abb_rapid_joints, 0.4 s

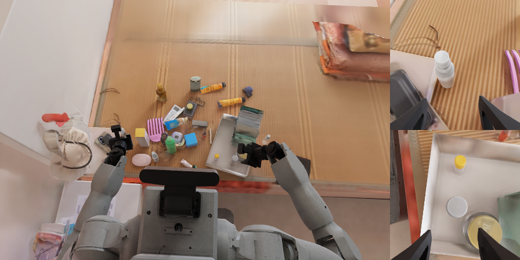R joints 13 -55 7 119 4 -30 68, 393 -254 151, 9 51 -86, 99 -15 1, 49. L joints -20 31 -2 -118 54 40 -39, 480 352 111, 71 16 -68, 23 -97 1, 55. Camera 21 -38 1378, 38 2 -93, 5 -100 0
T_ROB_R: MoveAbsJ [12.7,-54.8,7.3,118.8,3.8,-29.7,68.3], vmax, fine, tool0;
T_ROB_R: g_MoveTo 49.4;
T_ROB_L: MoveAbsJ [-20.1,30.6,-1.9,-118.0,53.5,39.8,-38.5], vmax, fine, tool0;
T_ROB_L: g_MoveTo 54.6;

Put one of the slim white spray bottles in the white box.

T_ROB_R: MoveAbsJ [22.0,-53.2,-2.9,121.1,-1.0,-30.5,65.0], vmax, fine, tool0;
T_ROB_R: g_MoveTo 50.0;
T_ROB_L: MoveAbsJ [-20.0,31.7,-2.2,-117.9,54.0,38.5,-39.5], vmax, fine, tool0;
T_ROB_L: g_MoveTo 56.6;
